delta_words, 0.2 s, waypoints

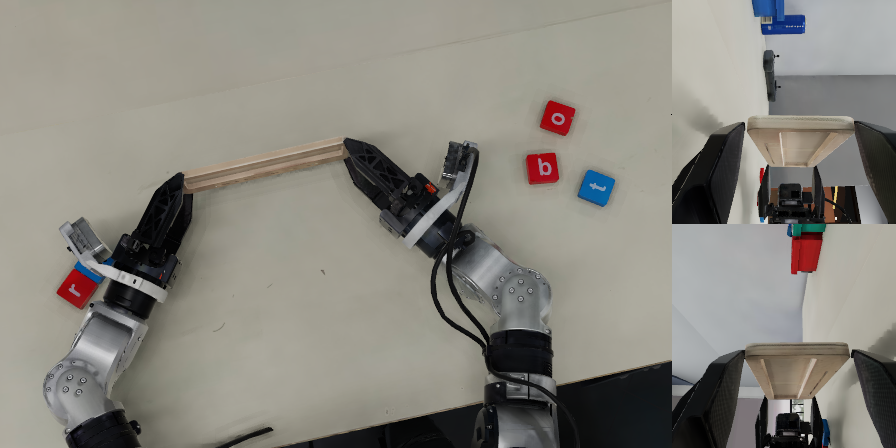R 18 940 306, -72 -3 69, 0 100 4, 62. L -158 940 268, 39 -3 92, 1 -100 -4, 62. Camera 1013, 0 97 24, 100 0 0

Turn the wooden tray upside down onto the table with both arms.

R right 11 up 11 near 21 tipaway 10 ccw 5 tipleft 2 close 21 L right 7 up 11 near 21 tipaway 11 cw 5 tipleft 2 close 21
